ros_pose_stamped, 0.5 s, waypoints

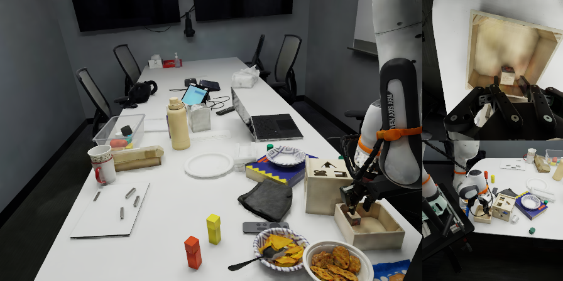R 297 -199 65, 11 -10 -99, 58 82 -2, 43. Camera 86 540 625, 68 -61 -42, -70 -71 -8
pose: {position: {x: 0.2966, y: -0.1993, z: 0.0646}, orientation: {x: 0.300, y: 0.951, z: -0.029, w: 0.066}}
gripper: {position: 0.0428}

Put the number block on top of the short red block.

pose: {position: {x: 0.3013, y: -0.1996, z: 0.0349}, orientation: {x: 0.298, y: 0.951, z: -0.027, w: 0.075}}
gripper: {position: 0.0432}
